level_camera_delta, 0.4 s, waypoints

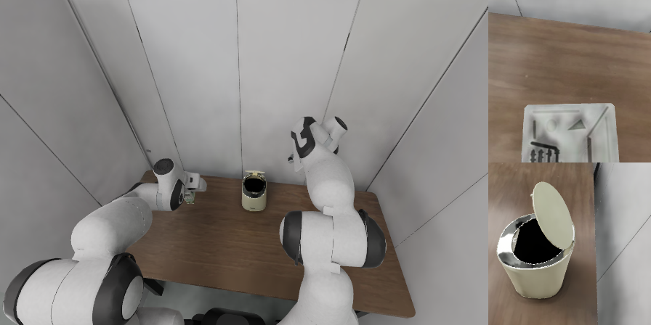R 207 725 698, -52 84 15, 8 -12 99, 0. L -274 809 589, 3 95 33, 100 -3 -1, 40. Camera 1019, -1 73 69, 100 1 0

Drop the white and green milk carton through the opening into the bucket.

R503499501499500500500 L555477501504500503495
